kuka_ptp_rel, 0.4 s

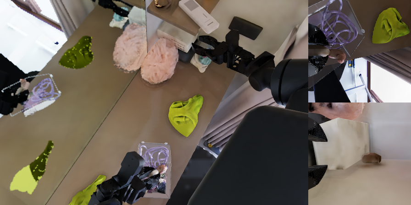R joints 36 -28 -16 -80 -39 -20 10, 308 -565 76, 91 -21 -35, -22 -98 0, 45. L joints -3 37 -43 -131 -26 53 -83, 181 33 125, -33 -52 -79, -94 16 29, 16. Camera 174 42 909, 17 -28 -94, -86 -52 0

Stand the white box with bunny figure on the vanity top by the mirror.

R: PTP_REL {A1 1.16, A2 1.16, A3 1.11, A4 -2.96, A5 1.47, A6 0.24, A7 -2.62}
R: GRIP(44.7)
L: PTP_REL {A1 4.34, A2 -3.08, A3 1.43, A4 2.93, A5 0.49, A6 3.10, A7 7.21}
L: GRIP(0.0)
